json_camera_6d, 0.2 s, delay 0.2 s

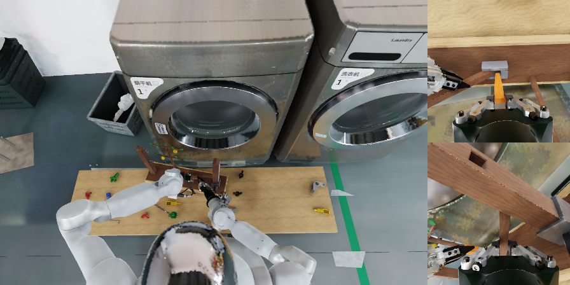R -78 191 1354, -42 -52 74, 58 47 66, 14. L -144 160 1329, 12 -4 99, -98 -16 11, 16. Camera 1491, -2 -47 -88
{"right": {"position": [-0.078, 0.191, 1.354], "rotation": [0.693, -0.713, -0.103, 0.582, 0.471, 0.662], "gripper": 0.014}, "left": {"position": [-0.144, 0.160, 1.329], "rotation": [-0.152, 0.986, 0.062, -0.981, -0.159, 0.113], "gripper": 0.016}}

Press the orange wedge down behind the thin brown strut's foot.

{"right": {"position": [-0.075, 0.189, 1.354], "rotation": [0.695, -0.711, -0.107, 0.583, 0.471, 0.662], "gripper": 0.000}, "left": {"position": [-0.145, 0.165, 1.337], "rotation": [-0.151, 0.987, 0.062, -0.981, -0.157, 0.112], "gripper": 0.000}}
